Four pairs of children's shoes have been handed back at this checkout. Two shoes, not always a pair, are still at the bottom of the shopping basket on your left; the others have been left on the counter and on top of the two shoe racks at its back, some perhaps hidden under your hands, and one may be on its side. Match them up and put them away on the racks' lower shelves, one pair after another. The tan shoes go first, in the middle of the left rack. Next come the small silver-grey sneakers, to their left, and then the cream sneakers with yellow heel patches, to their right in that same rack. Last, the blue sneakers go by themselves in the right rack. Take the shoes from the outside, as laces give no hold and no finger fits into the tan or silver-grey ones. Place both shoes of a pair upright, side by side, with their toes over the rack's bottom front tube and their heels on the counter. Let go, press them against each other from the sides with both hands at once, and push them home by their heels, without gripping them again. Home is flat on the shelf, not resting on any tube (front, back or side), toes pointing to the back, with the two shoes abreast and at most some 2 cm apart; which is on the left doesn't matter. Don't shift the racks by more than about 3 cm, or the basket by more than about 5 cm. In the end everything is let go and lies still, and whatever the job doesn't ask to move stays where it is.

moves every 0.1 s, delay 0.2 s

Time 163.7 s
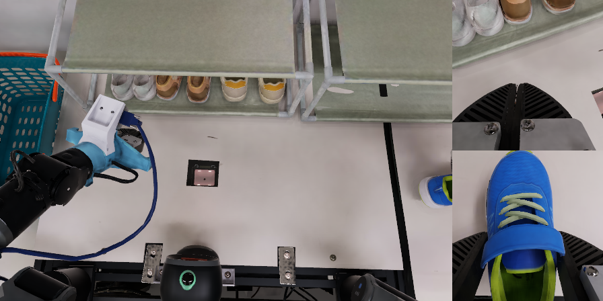C573 R620656280543590502505500400061 L455654307525581554592498461000

hold
hold
R495498505500492500490
R491497509500484500490
R487497512501479500490
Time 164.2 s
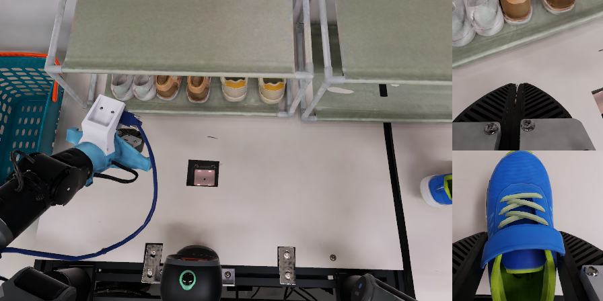C573 R620655280543590503506501400061 L455654307525581554592498461000

R484499512500476501490
R483500514501475500490
R483500515501475500490
R482500515502475499490
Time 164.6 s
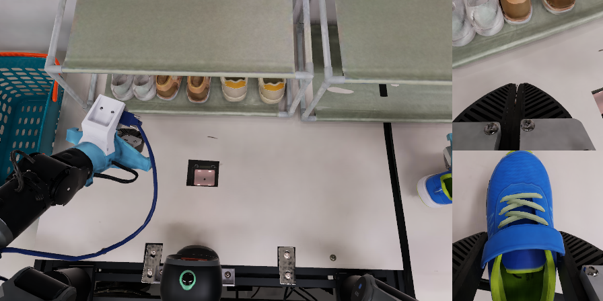C573 R616653282541591511526500403061 L455654307525581554592498461000

R481500514502476499490
R480500514503476499490
R479500514503476499490
R479501514503475499490
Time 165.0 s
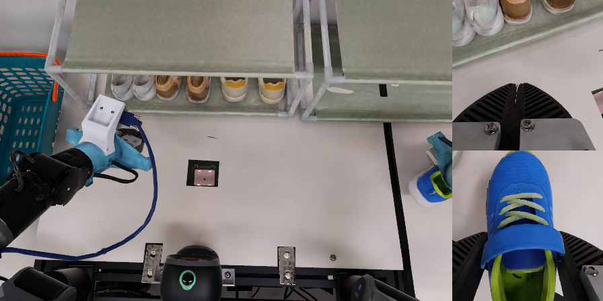C573 R611653286536591522551500414061 L455654307525581554592498461000

R478501514503475499490
R478501514504475498490
R477500514504476498490
R477500514505476498490
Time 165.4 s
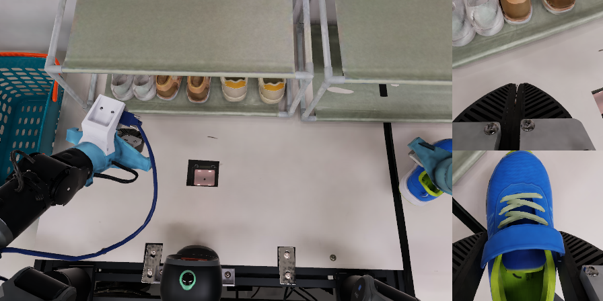C573 R604653289529590532572501431061 L455654307525581554592498461000

R476500514505476498490
R475501515505476497490
R475500515506477497490
R475500516506477497490
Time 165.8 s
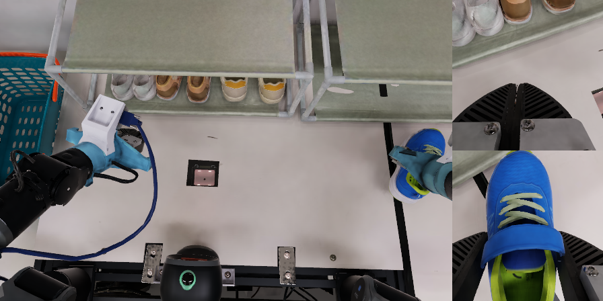C573 R597653291520589540588502453061 L455654307525581554592498461000

R475499516507477497490
R475500517507479497490
R476501518507480497490
R481506521506484498490
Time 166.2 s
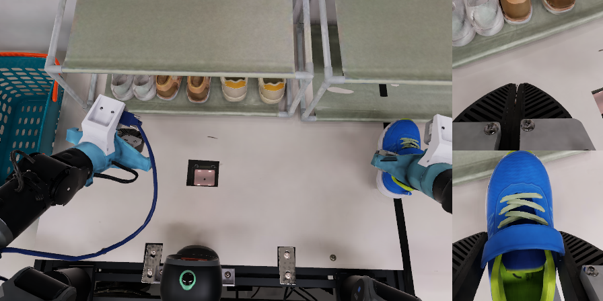C573 R588654295509587548598502478061 L455654307525581554592498461000

R485510524505488498490
R492517525503493499490
R497522524502497499490
R501522521
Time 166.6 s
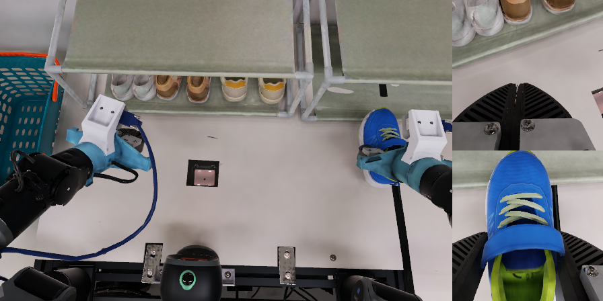C573 R581656301500585553600501497061 L455654307525581554592498461000

R502521518
R503514512502502499490
R503508506
R503504502501502499516
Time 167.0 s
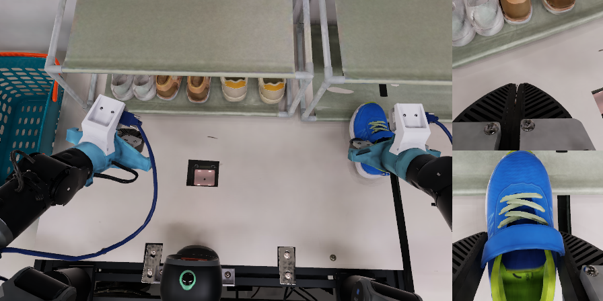C573 R580662307499584554600501500061 L455654307525581554592498461000

R503504501500501499516
R503504501500501499513
R502504500
R501504500
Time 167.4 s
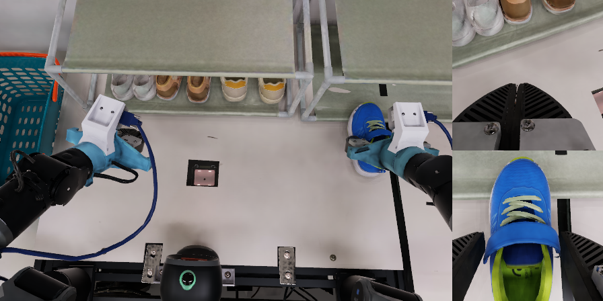C573 R581662308499584555600501500075 L455654307525581554592498461000

R500504499
R500504498
R500502498
hold
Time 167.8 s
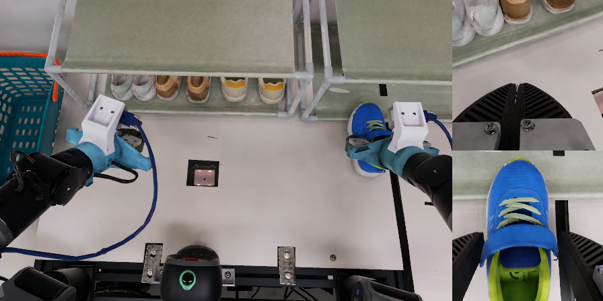C573 R581663308500583555600500499075 L455654307525581554592498461000

R499482493
R497464486501499501500
R501450484501500500500
R506445484502501498500
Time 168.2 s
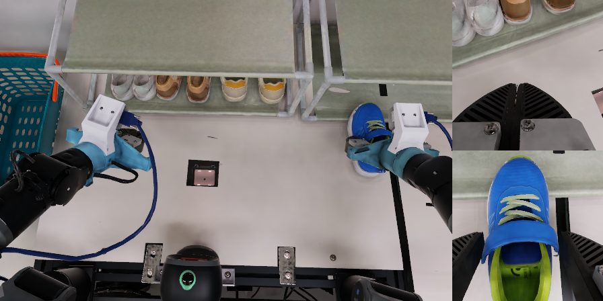C573 R581661307500583555600501499075 L455654307525581554592498461000

R515444492505503497521
R520444498507504496521
R526441506510504496512
R530438511511505495500
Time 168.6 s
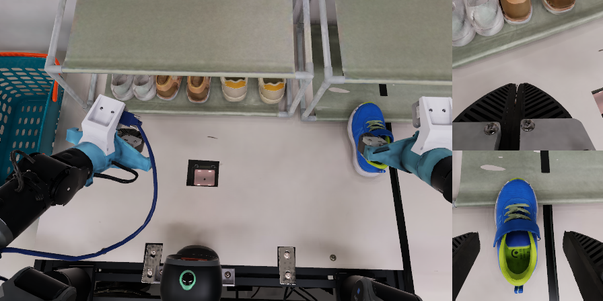C573 R583644304502581558600499498090 L455654307525581554592498461000

R533438512511504495500
R532438512510504496500
R531443510508502498500
R530449510506501500500
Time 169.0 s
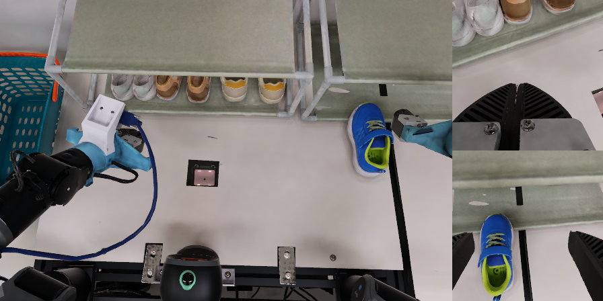C573 R594625308510573567599494491096 L455654307525581554592498461000

R529461511503499503500
R528468512501498504500
R528475514500496505500
R528479515501495506500
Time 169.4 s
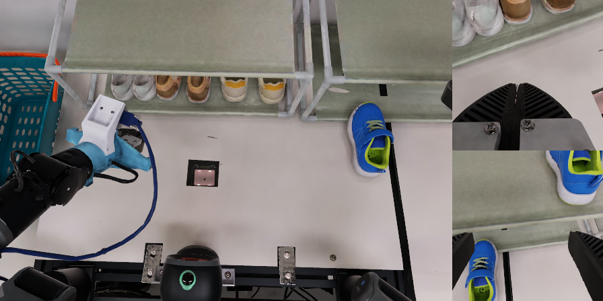C573 R605609313512568572599495488096 L455654307525581554592498461000

R529484516501494506500
R530486516502493505500
R519490510502495503500
R518491508502496501500
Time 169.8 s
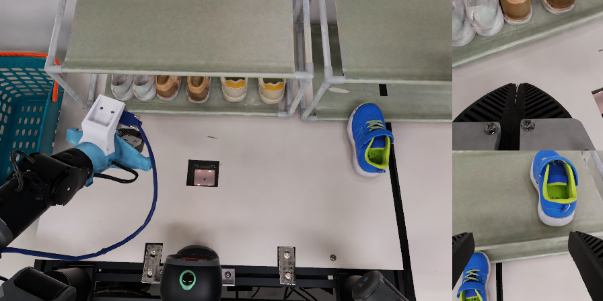C573 R616603318505568573600502491096 L455654307525581554592498461000

R517490507503496500500
R519490507503496499500
R512492504502497500500
R509493503502497499500
